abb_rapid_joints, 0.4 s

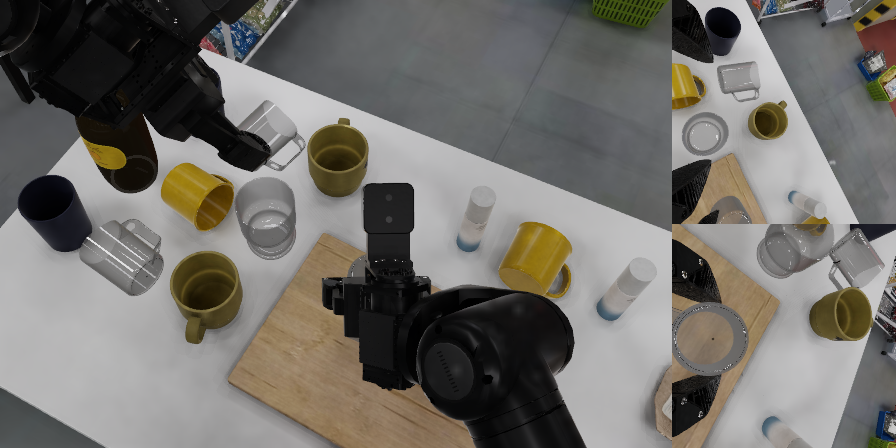R joints -48 -3 51 -79 -73 60 -46, 527 115 74, 50 29 -81, 49 -87 -1, 66. L joints -87 64 -72 -100 102 70 28, 557 295 256, 55 -9 -83, -43 -89 -18, 92. Camera 183 -15 837, 45 24 -86, 47 -88 0
T_ROB_R: MoveAbsJ [-47.7,-3.4,51.3,-79.4,-72.8,60.2,-46.2], vmax, fine, tool0;
T_ROB_R: g_MoveTo 65.9;
T_ROB_L: MoveAbsJ [-86.5,63.6,-71.8,-100.5,102.2,69.6,28.0], vmax, fine, tool0;
T_ROB_L: g_MoveTo 92.4;

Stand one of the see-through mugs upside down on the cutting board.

T_ROB_R: MoveAbsJ [-48.0,-3.8,52.0,-79.4,-73.1,60.3,-45.9], vmax, fine, tool0;
T_ROB_R: g_MoveTo 25.0;
T_ROB_L: MoveAbsJ [-86.7,63.6,-72.0,-100.5,102.3,69.5,27.9], vmax, fine, tool0;
